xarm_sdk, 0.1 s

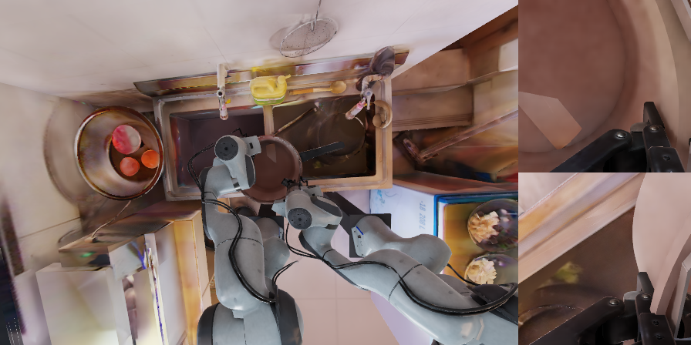R 274 118 404, 14 -6 -99, 55 83 3, 8. L 426 348 404, -4 2 -100, 54 84 0, 9. Camera 436 202 1314, -12 8 -99, -5 -100 -8
right.set_servo_cartesian([274.1, 117.7, 404.2, 178.3, 8.4, 146.4])
right.set_gripper_position(77)
left.set_servo_cartesian([425.9, 347.7, 404.4, -179.7, -2.8, 147.1])
left.set_gripper_position(86)

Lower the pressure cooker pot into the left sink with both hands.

right.set_servo_cartesian([274.9, 118.7, 408.1, 177.7, 8.4, 146.4])
right.set_gripper_position(0)
left.set_servo_cartesian([429.2, 348.6, 406.8, -180.5, -2.4, 146.9])
left.set_gripper_position(2)
